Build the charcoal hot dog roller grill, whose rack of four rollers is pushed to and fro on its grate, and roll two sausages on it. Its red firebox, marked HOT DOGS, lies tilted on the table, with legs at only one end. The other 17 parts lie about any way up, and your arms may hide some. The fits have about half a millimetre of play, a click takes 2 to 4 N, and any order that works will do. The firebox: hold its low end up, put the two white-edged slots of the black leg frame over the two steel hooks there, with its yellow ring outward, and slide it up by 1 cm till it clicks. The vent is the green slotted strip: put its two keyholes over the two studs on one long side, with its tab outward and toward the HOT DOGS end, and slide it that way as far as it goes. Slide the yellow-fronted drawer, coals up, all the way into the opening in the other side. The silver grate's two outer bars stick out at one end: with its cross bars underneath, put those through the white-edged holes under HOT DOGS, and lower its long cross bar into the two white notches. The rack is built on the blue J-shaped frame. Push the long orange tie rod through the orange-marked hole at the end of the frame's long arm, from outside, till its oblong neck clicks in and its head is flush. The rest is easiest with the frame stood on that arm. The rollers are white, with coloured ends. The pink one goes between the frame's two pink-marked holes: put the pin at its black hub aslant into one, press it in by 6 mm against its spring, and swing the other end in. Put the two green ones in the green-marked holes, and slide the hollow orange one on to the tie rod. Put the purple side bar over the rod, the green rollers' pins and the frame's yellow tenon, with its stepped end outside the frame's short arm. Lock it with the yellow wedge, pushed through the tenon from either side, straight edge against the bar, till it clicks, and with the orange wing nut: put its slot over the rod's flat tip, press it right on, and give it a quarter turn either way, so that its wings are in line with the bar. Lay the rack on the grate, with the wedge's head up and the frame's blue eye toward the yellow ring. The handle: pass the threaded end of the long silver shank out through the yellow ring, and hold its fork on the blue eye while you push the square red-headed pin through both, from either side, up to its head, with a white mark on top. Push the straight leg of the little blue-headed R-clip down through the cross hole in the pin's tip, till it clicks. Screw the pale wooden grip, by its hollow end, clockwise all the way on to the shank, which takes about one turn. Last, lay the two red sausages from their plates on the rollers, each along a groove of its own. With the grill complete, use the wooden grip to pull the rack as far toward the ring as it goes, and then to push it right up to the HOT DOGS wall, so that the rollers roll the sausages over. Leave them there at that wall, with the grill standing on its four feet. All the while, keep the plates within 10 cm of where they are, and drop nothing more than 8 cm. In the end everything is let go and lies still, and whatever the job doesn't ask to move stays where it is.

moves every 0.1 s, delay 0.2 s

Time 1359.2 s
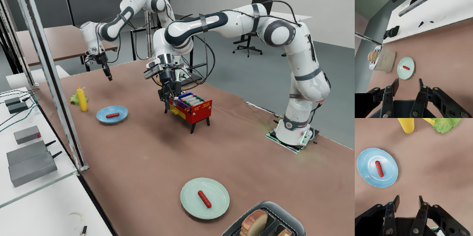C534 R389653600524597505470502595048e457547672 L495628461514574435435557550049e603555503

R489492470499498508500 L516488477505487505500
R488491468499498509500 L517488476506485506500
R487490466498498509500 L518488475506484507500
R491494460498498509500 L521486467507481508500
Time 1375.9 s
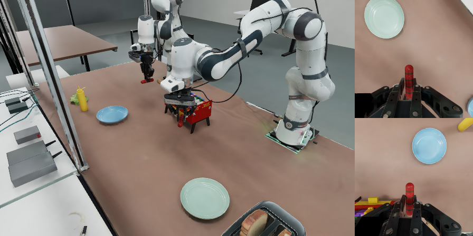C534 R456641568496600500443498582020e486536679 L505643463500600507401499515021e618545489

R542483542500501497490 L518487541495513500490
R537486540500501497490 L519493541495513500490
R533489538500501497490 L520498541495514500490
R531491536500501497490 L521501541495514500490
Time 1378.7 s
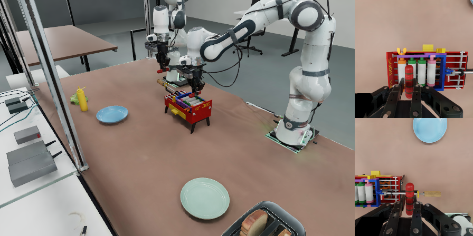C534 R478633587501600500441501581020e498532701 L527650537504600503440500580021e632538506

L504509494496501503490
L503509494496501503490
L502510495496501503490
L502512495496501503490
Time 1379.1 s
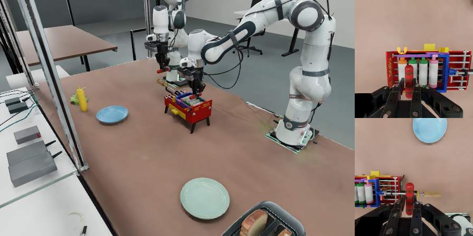C534 R478633587501600500441501581020e498532701 L527653537504600503441500580021e632538506

L501511495496501503490
L501509496496501503490
L501506496497501503490
L502504496497501503490
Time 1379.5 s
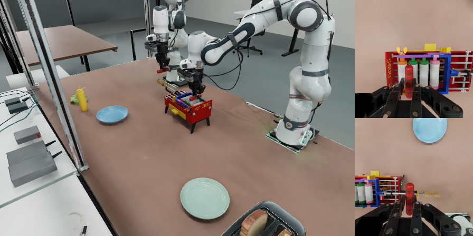C534 R478633587501600500441501581020e498532701 L527655537504600502441500581021e631538506

L502503496497501503490
L502503496497501503490
L502503496497501503490
L502503496497501503490
L503502496497500503490
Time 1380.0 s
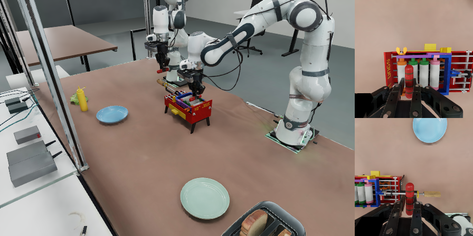C534 R478633587501600500441501581020e498532701 L527655537503600502441500581021e630538506

L503500496497500502490
L503498497
L502496497
L502496497
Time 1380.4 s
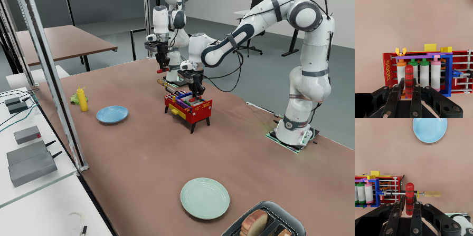C534 R478633587501600500441501581020e498532701 L527657536502600501443500582021e630538506

L502496497
L502496497
L502496497
L502496497
L502496497
L502496497
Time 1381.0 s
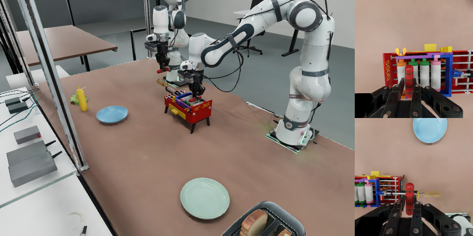C534 R478633587501600500441501581020e498532701 L527657536501600500443501582021e631538506

L502497497
L502498498
hold
hold
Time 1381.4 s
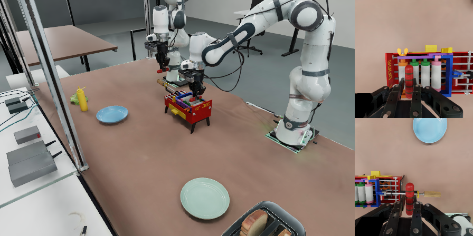C534 R478633587501600499441501581020e498532701 L528656536501600499442501581021e632538506

hold
L499501501
L499501501
L499505501
L499508500501499500490
L499508500
L499510500
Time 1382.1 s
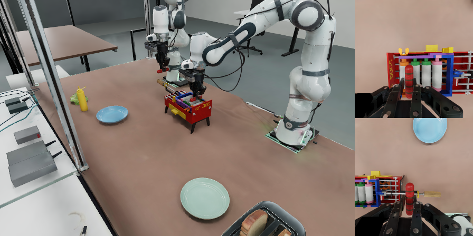C534 R478633587501600499441501581020e498532701 L528656535500600499442501581021e632538506

L498510501
L498510501
L497509502
L496509502
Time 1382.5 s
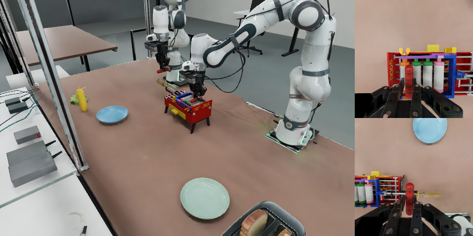C534 R478633587501600499441501581020e498532701 L529658535500600499441501581021e632538506

L496508502
L496507502
L495507503
L495506503
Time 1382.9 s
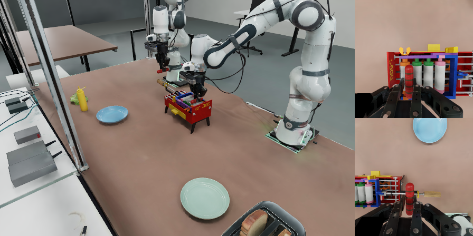C534 R478633587501600500441501581020e498532701 L529658535500600499441501581021e632538506

L495506503
L495506503
L495506503
L495506503
L495506503
L495504502
L496502502
L496499502
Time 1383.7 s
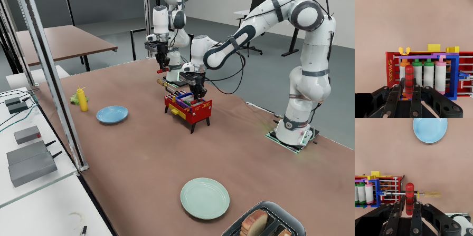C534 R478633587501600500441501581020e498532701 L529660535500600499441500581021e632538506

L497499501
L497498501
L497498501
L497498501
L497498501
L497498501
L498498501
hold
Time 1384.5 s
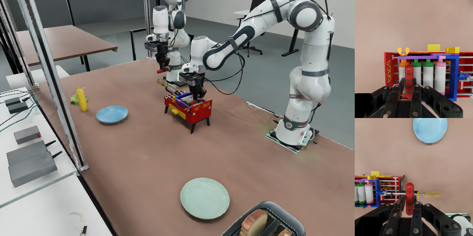C534 R478633587501600500441501581020e498532701 L528660535500600500441500581021e631538506

hold
hold
hold
L501499500500500500514
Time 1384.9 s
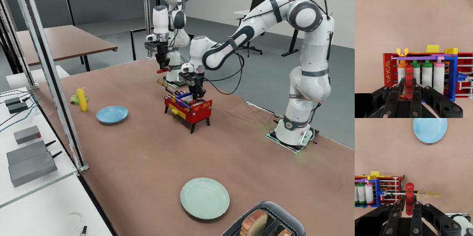C534 R478633587501600500441501581020e498532701 L528660535500600500441500581021e630538506

L501499500500500500511
L501499500500500500511
hold
hold
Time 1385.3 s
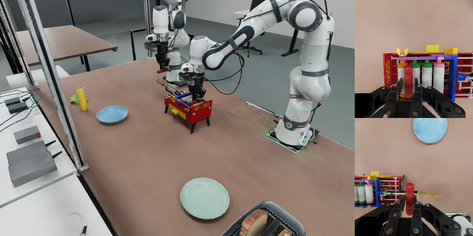C534 R478633587501600500441501581020e498532701 L528660535500600500441500581030e630538506

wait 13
L501489499
L501478499
L504467501
L507460503
L516457506
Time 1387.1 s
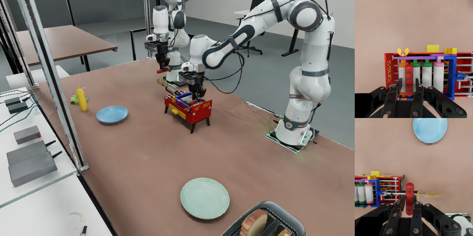C534 R478633587501600500441501581020e498532701 L528658535500600499441501581032e632538506

L524457509
L523467509
R509500488 L528472509
R518501476499500499490 L532477509
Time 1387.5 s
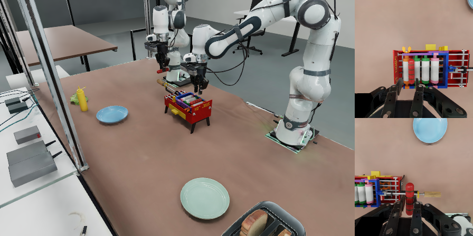C534 R478633587501600500441501581020e498532701 L531645536500600498441501581032e639536506

R527502465 L537478510
R524502469 L531484508
R527505466501500498490 L533483508
R527506464 L536483508
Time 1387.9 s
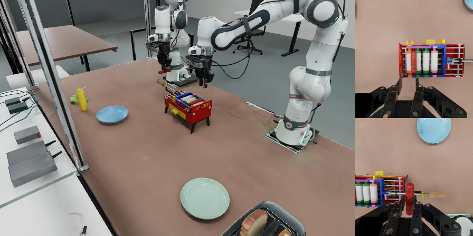C534 R482633582502600498440503580020e497532698 L538637538500600498441502581032e648534506

R530507461 L541481509
R523506468 L533485507
R524508468 L534485507
R524509468 L536486506
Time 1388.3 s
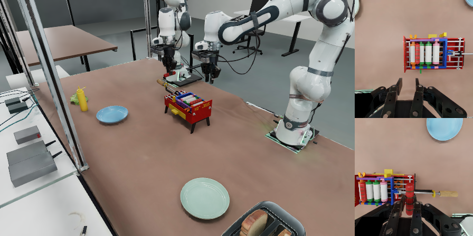C534 R490634573505600498440504580020e495533690 L547632540501600498441502581032e657533507

R528510465 L539485507
R523508471 L532489506
R525510471501500503490 L531489506503500501500
R526511470501501503490 L532490506503500501500
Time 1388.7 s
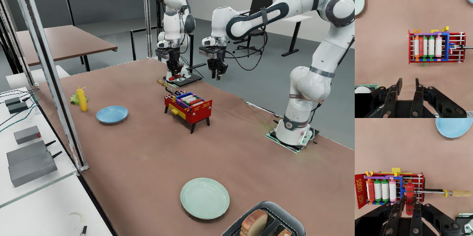C534 R498637565505600499440504580020e493535682 L556627541501600498441502581032e667533506

R531513467501501504490 L534490506503500501500
R524510474501501503490 L527493506503500501500
R526514474501500503490 L527493505503500502500
R525516475501500504490 L526494505503500502500
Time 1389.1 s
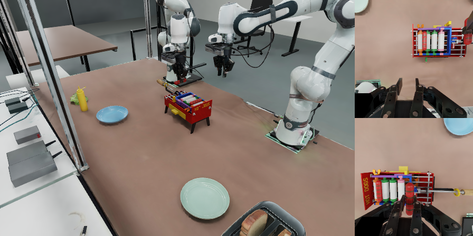C534 R507640558504600499441503581020e492537673 L564623541501600498441503581032e675535506

R523515477501500504490 L525495505503500501500
R521518480500500504490 L523496505
R517519483500500503490 L520497505503500501500
R510517487500501503490 L516498506503500501500
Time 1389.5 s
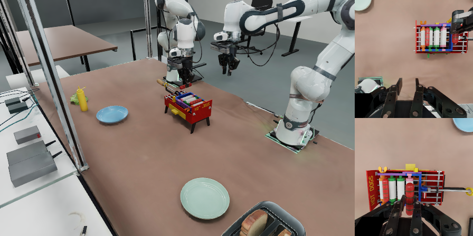C534 R514645552503600500441502580020e492541666 L570621542501600497441503581032e682536505

R505516490 L512499506503500501500
R502513493 L508500506503501501500
R500511494 L506501506503501501500
R499510495 L505501506503501501500
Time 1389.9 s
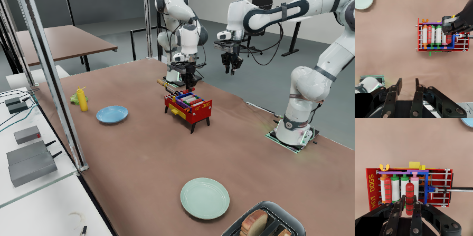C534 R518651550502600501441501581020e492544660 L573620541501600497441503580032e686537504

R499507496499500503490 L505501506503501501500
R499507497499500503490 L504501506503501501500
R499507497499500503490 L504501506503501501500
R499509498499500503490 L504500505503500501500
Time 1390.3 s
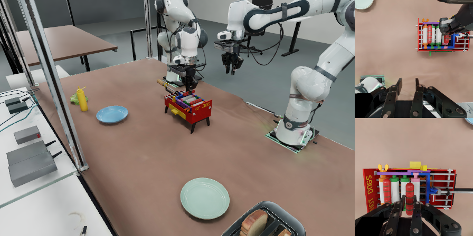C534 R518654549502600501441500581020e491545659 L574620542501600497441503580032e686537504

R499508498499500503490 L503500504503500501500
R499506498499500503490 L502500503503500501500
R499504499499500503490 L502500503503500501500
R499502499499500503490 L501500503503500501500
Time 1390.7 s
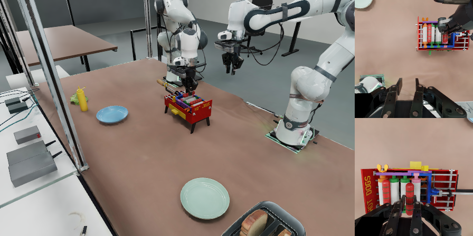C534 R518656549502600501441501580020e491546658 L574621542501600497441503581032e687538504

R498501499499500503490 L501500503503500501500
R498500499499500503490 L501500503503500501500
R498500499499500503490 L501500503503500501500
R498500499499500503490 L501500503
R498500499499500503490 L501500502
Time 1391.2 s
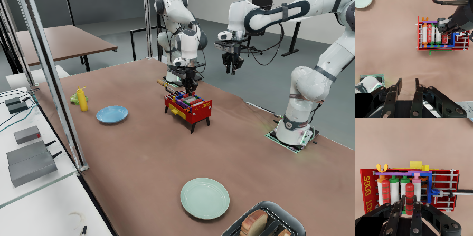C534 R518656549503600501441500580020e491546657 L574621542501600498441502580032e687538504

R498500499499500503490
hold
hold
L498500501
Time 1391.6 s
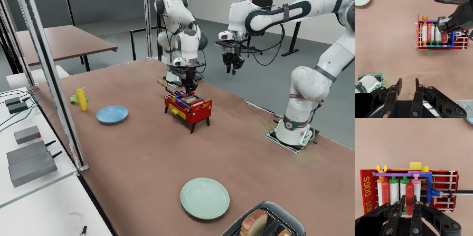C534 R518656548501600501440500580020e491546657 L575621543501600499440501580032e688538504

L498500501
hold
hold
R500503501
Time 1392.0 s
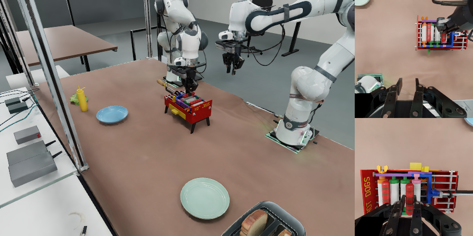C534 R518656548500600500441500580020e491546657 L575620543500600500440500580032e688538504

R500506501
R500507501
R500508501
R500509501
R500508501
R499507501
R499505501
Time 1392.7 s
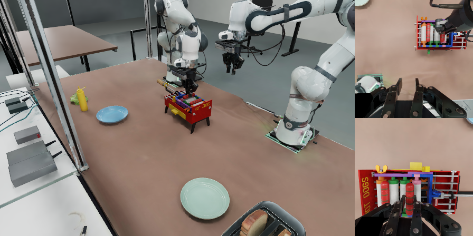C534 R518658548500600500441500580020e491546657 L575620543500600500441500580032e688538503

R499504501
R499502501
R499502501
R499501501
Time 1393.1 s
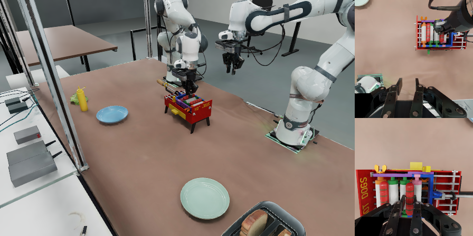C534 R518660548500600500440500580020e491547656 L575620543500600500441500581032e688538503

R499501501
R499501501
R499501501
R499501501
R499501501
R499501501
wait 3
R499500500499501500514
R499500500499501500511
R499500501499500500511
R499500502
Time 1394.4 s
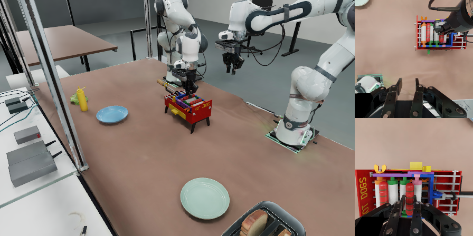C534 R518660548500600500441500581024e491547656 L575620543500600500441500581032e688538503

R498499502
R498498502
R498498502
R498498502
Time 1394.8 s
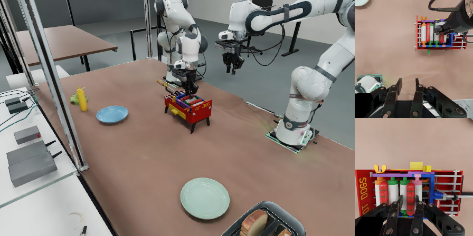C534 R518660548500600499441501581031e491547656 L575621543500600500441500581032e688538503

R498498502
R498498502
R498498502
R498498502
R498498502
R498497502
R499497502
R499497502
R499497502
R499497502
R499498502
R499498502
R499498501
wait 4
R499488501
R499476501
R500462501
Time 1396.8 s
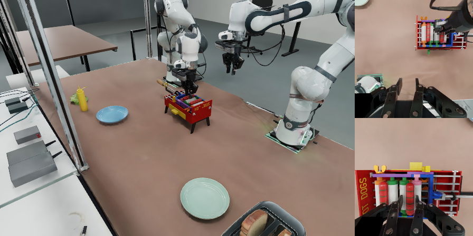C534 R518660548500600499441501581031e491546657 L575621543500600500441500581032e688538503

R501452502
R501443502502499499519
R503439502503498498519
R496446508505495496518
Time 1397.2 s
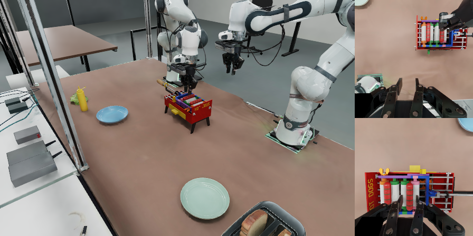C534 R516651548497600497441501581032e492544661 L575621543500600500441500581032e688538503

R489454512506491494506
R479472518507487492500
R472486522508484491500
R476495521507485492500
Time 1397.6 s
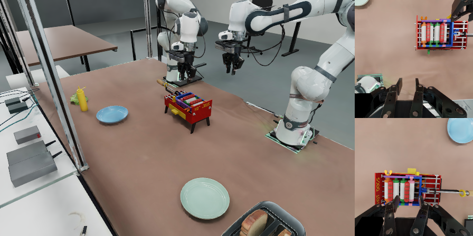C534 R511635550496600499437498578050e492541666 L575621543500600500441500581032e688538503

R476501525507484491500
R477503528507483490500
R480502529506484490500
R478500531505484489500
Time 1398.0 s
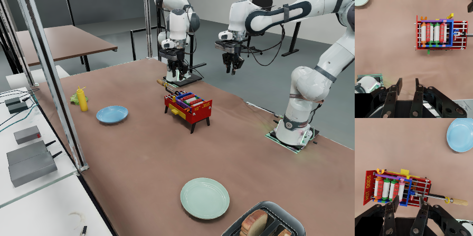C534 R500633555500600505426497567050e490539670 L575620543500600500441500581032e688538503

R477499533504483489500
R482498530504484489500
R481498532503484488500
R481498534502482487500
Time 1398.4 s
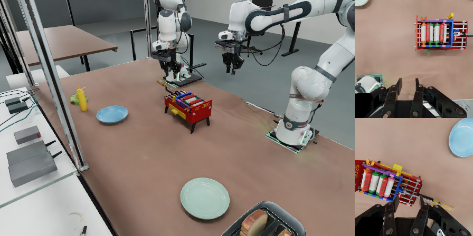C534 R490634563506599510415499553050e488538673 L575620543500600500441500581032e688538503

R486498529501485488500
R485497531500484486500
R485496534500482485500
R491496528500485487500
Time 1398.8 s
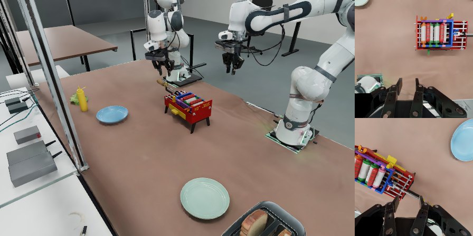C534 R481635572512598514408506539050e488536678 L575620543500600500441500581032e688538503

R490495530498485485500
R490495532496483484500
R489495536494481481500
R488494538493480481500
